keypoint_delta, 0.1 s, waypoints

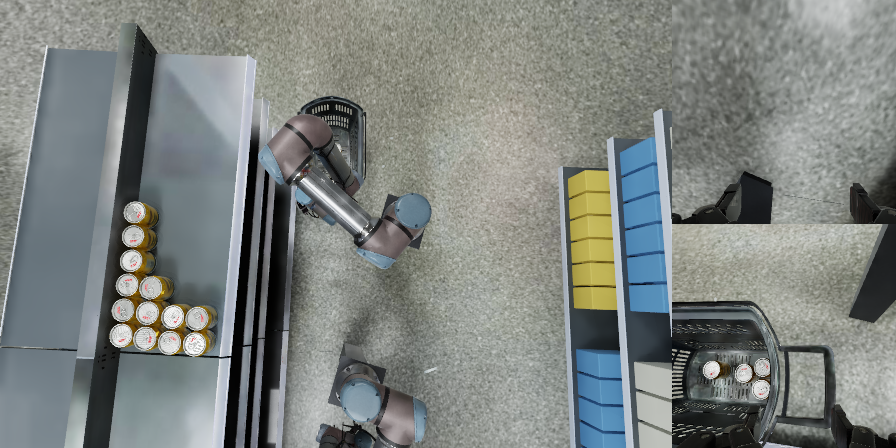R -51 1939 440, 21 96 21, 2 21 -98, 60. L 38 2214 -585, -10 91 41, -97 0 -23, 88. Camera 1300, 0 99 16, 100 0 0

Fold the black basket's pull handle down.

done
